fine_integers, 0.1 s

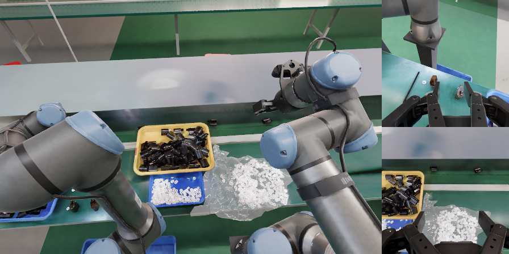R 372 -304 413, 49 2 -87, 3 -100 -1, 87. L 276 445 152, -71 -16 -69, -33 94 13, 43. Camera -89 -11 908, 64 -3 -77, -6 -100 -1
37244,-30420,41265,-30222,-433,-7913,8747,27596,44503,15208,4531,-22881,217,4299

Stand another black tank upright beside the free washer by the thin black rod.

37247,-30423,41270,-30223,-433,-7915,8760,28502,43306,16819,5779,-24532,-205,4317
